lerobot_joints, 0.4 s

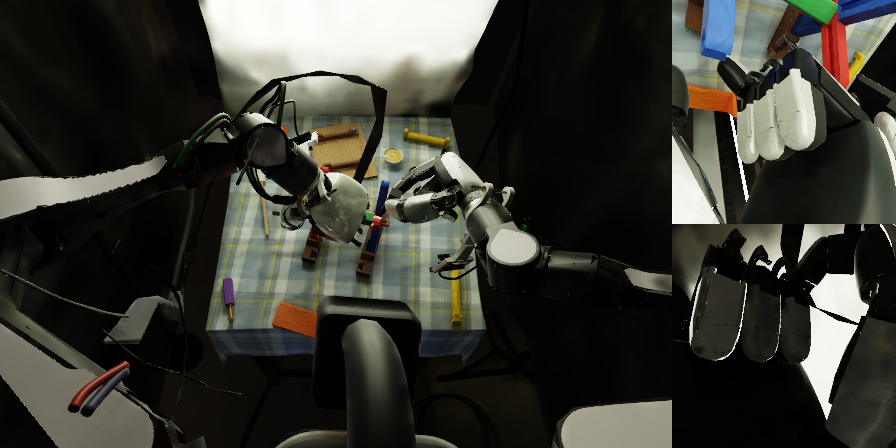R joints -21 -46 23 -91 -56 95, 374 -61 181, 32 94 -9, -92 33 22, 16, tips 45 93 66, 46 51 71, 24 75 6, 38 73 -9, 50 73 -26. L joints 4 -65 54 155 -58 -52, 351 82 115, -25 41 -88, -8 -91 -41, 25, tips 38 -98 72, 39 -46 74, 23 -73 11, 38 -73 -4, 48 -73 -18. Camera -12 25 755, 50 1 -86, 3 -100 1
{"right_j1.pos": -20.6, "right_j2.pos": -45.7, "right_j3.pos": 23.0, "right_j4.pos": -90.9, "right_j5.pos": -55.9, "right_j6.pos": 94.7, "right_grip.pos": 17, "right_thumb_x.pos": 44.7, "right_thumb_y.pos": 93.5, "right_thumb_z.pos": 66.0, "right_index_x.pos": 45.6, "right_index_y.pos": 50.6, "right_index_z.pos": 71.0, "right_middle_x.pos": 23.9, "right_middle_y.pos": 75.5, "right_middle_z.pos": 5.6, "right_ring_x.pos": 38.2, "right_ring_y.pos": 72.9, "right_ring_z.pos": -8.8, "right_little_x.pos": 49.6, "right_little_y.pos": 72.7, "right_little_z.pos": -26.0, "left_j1.pos": 4.2, "left_j2.pos": -64.6, "left_j3.pos": 53.8, "left_j4.pos": 154.6, "left_j5.pos": -57.7, "left_j6.pos": -52.0, "left_grip.pos": 26, "left_thumb_x.pos": 38.0, "left_thumb_y.pos": -97.9, "left_thumb_z.pos": 71.8, "left_index_x.pos": 38.9, "left_index_y.pos": -45.9, "left_index_z.pos": 73.8, "left_middle_x.pos": 22.9, "left_middle_y.pos": -72.7, "left_middle_z.pos": 11.3, "left_ring_x.pos": 38.2, "left_ring_y.pos": -72.6, "left_ring_z.pos": -3.5, "left_little_x.pos": 47.6, "left_little_y.pos": -73.1, "left_little_z.pos": -18.3}

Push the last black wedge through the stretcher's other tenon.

{"right_j1.pos": -25.1, "right_j2.pos": -48.4, "right_j3.pos": 26.2, "right_j4.pos": -100.2, "right_j5.pos": -56.7, "right_j6.pos": 93.9, "right_grip.pos": 0, "right_thumb_x.pos": 44.7, "right_thumb_y.pos": 93.6, "right_thumb_z.pos": 66.0, "right_index_x.pos": 45.6, "right_index_y.pos": 50.6, "right_index_z.pos": 71.0, "right_middle_x.pos": 23.9, "right_middle_y.pos": 75.5, "right_middle_z.pos": 5.6, "right_ring_x.pos": 38.2, "right_ring_y.pos": 72.9, "right_ring_z.pos": -8.8, "right_little_x.pos": 49.6, "right_little_y.pos": 72.7, "right_little_z.pos": -26.0, "left_j1.pos": 3.9, "left_j2.pos": -64.6, "left_j3.pos": 53.8, "left_j4.pos": 154.6, "left_j5.pos": -57.6, "left_j6.pos": -51.9, "left_grip.pos": 33, "left_thumb_x.pos": 38.0, "left_thumb_y.pos": -97.8, "left_thumb_z.pos": 71.8, "left_index_x.pos": 38.9, "left_index_y.pos": -46.7, "left_index_z.pos": 73.6, "left_middle_x.pos": 23.0, "left_middle_y.pos": -72.7, "left_middle_z.pos": 11.3, "left_ring_x.pos": 38.2, "left_ring_y.pos": -72.6, "left_ring_z.pos": -3.5, "left_little_x.pos": 47.6, "left_little_y.pos": -73.1, "left_little_z.pos": -18.3}
